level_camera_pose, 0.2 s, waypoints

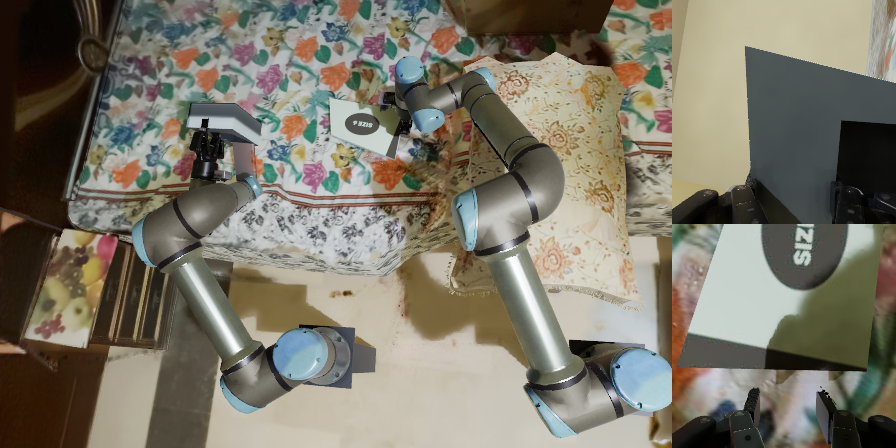R -99 1326 745, -12 99 2, 21 0 98, 48. L -673 1094 707, 21 -25 94, 11 97 23, 53. Camera 1372, -24 92 30, 97 25 0
R475832436488599502521500598048 L332774427521475594511597523053

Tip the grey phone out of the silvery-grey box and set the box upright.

L332773427521475594511597524012
